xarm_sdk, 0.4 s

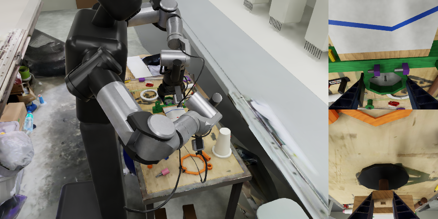R 300 -108 87, -8 49 -87, -99 -16 0, 26. L 267 109 103, -4 26 -96, -99 -16 0, 61. Camera 113 -981 905, 9 78 -62, 99 -12 0
right.set_servo_cartesian([300.2, -108.1, 87.2, -179.8, 30.0, -80.5])
right.set_gripper_position(213)
left.set_servo_cartesian([266.7, 109.4, 103.2, -179.8, 15.3, -80.9])
left.set_gripper_position(502)

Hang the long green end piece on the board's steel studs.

right.set_servo_cartesian([300.2, -108.0, 87.2, -179.8, 30.0, -80.5])
right.set_gripper_position(0)
left.set_servo_cartesian([266.7, 109.4, 101.4, -179.8, 15.3, -80.8])
left.set_gripper_position(215)
